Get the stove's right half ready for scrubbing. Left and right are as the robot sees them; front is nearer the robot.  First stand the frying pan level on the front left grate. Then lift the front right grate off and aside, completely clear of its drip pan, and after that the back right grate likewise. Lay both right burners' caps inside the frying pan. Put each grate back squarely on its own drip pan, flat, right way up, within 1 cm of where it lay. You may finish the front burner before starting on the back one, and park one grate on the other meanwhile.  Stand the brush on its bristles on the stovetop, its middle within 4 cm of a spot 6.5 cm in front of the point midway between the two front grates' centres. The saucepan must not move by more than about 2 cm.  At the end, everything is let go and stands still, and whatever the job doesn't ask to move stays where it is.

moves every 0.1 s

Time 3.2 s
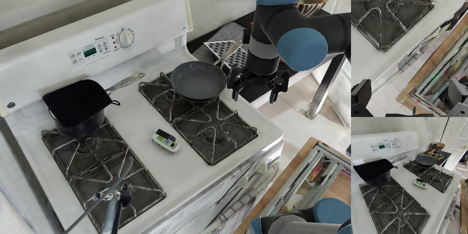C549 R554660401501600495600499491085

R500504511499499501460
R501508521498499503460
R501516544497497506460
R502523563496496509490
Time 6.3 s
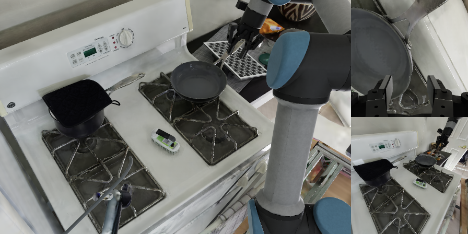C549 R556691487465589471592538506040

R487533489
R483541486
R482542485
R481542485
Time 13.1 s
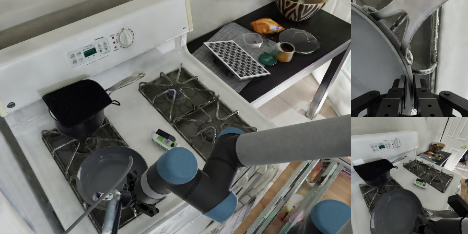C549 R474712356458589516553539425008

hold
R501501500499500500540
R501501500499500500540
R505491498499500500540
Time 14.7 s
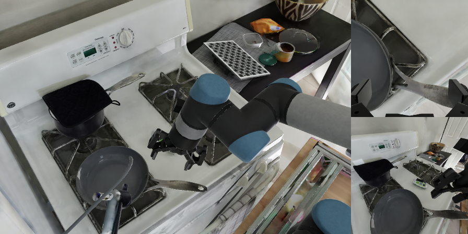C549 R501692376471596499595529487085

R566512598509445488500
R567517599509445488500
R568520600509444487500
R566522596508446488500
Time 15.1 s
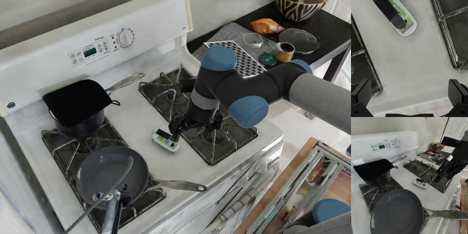C549 R516696399482598495593518533085

R563522592508449488500
R556521583507454489500
R550519575506459490500
R542515564505466491500
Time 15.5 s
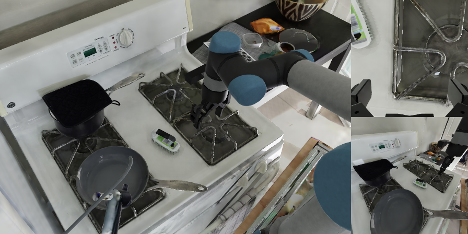C549 R530701419493600496574507567085

R536513554505471493500
R528509542504478495500
R521506533503483496500
R514503523502489497500
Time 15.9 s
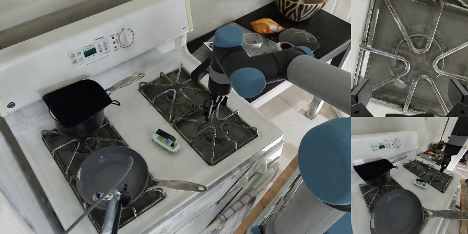C549 R537704429499600499558502581085

R509501515502493498500
R505499510501497499500
R503498506
R501498505
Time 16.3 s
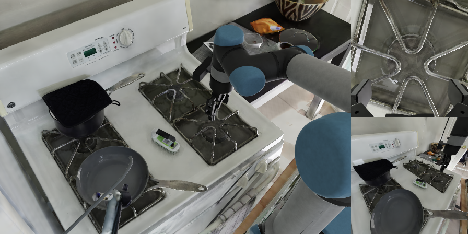C549 R538705432500600499555501583085

R501498504
R501498503
R501498502
hold
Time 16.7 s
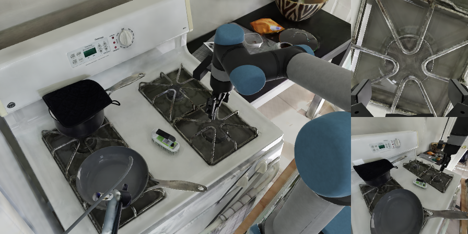C549 R538704432500600500555500583085

hold
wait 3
R499510499
R499520499
R499530499
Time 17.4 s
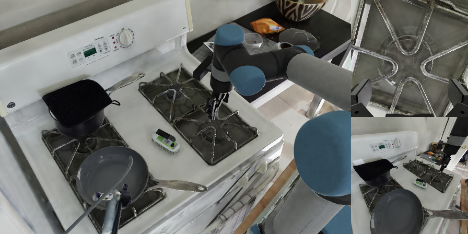C549 R539705433500600500555500583085

R499538499500499500500
R499540499
R499541499
R499537499
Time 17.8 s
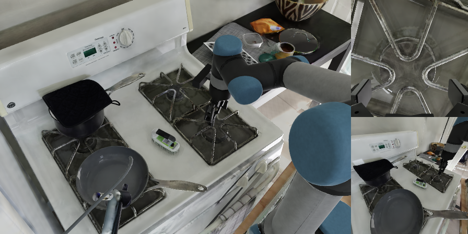C549 R538714433500600500555500584085

R499534499
R499528498
R499523498
R499518498
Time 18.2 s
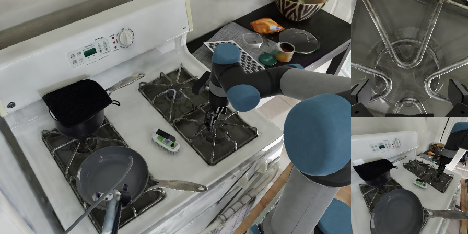C549 R538721433500600500555500584085

R499513498
R499509498
R499506498
R499504498
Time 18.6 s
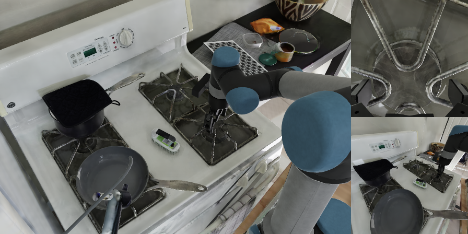C549 R538723433500600500555500584085

R499503498
R500502499
hold
hold
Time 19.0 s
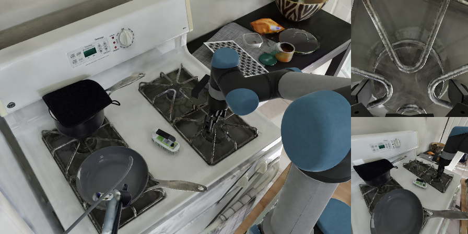C549 R538724433500600500554500584085

hold
hold
R500499500500500500460
R500498500500500500460
R500498500500500500460
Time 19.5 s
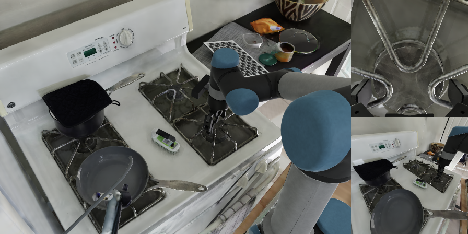C549 R538724432500600500554500584080

R500498500
R500498501500500500460
R500498501500500500460
R500487501500500500460
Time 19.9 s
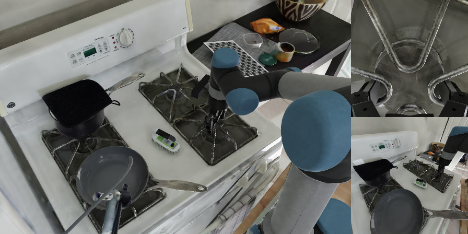C549 R538724432500600499554500584065

R500477501500500500460
R499462501
R499450502
R493450510
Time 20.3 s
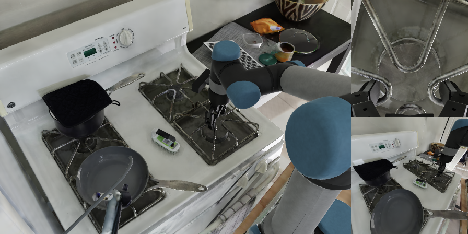C549 R538717433501600499554501584065

R487455518
R474467535
R463479550
R453489563
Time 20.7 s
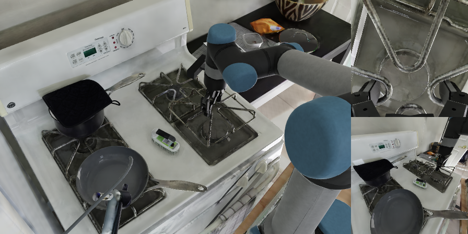C549 R533708440500600499554500584065

R446495572
R443499576
R441501578
R444502575
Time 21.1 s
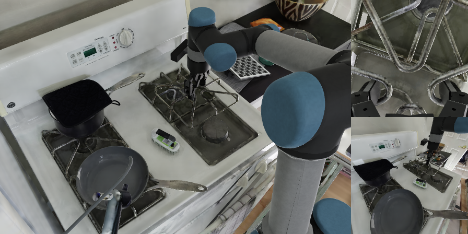C549 R520706457500600499554500584065

R446502571
R453506561
R460510552
R471519537
